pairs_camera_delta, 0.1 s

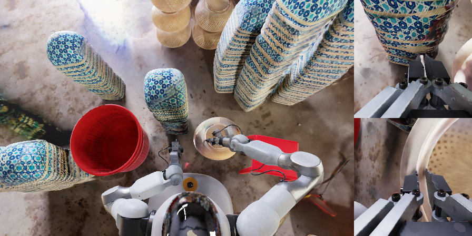R 216 160 1292, -52 5 85, 82 -24 51, 10. L -4 149 1214, 3 -53 85, 100 -3 -5, 5. Camera 1507, -6 -30 -95

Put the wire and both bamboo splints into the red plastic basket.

R: position x=-9 y=+18 z=-4 rotation rx=+0.1 ry=+0.1 rz=-0.1 grip=-10 | L: position x=-21 y=-4 z=-20 rotation rx=+0.8 ry=-0.7 rz=-2.9 grip=-5
